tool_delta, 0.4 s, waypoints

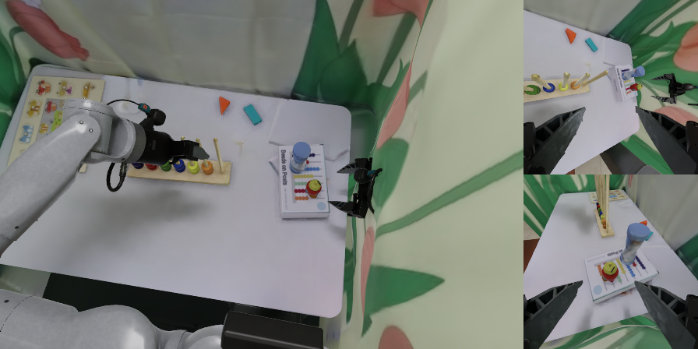R 180 940 282, -67 71 24, 34 1 94, 78. L -150 825 310, 56 82 13, 82 -54 -20, 76. Camera 1092, 0 95 32, 100 0 0

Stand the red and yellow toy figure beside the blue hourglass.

R500500491500500500501 L499500500500500502501
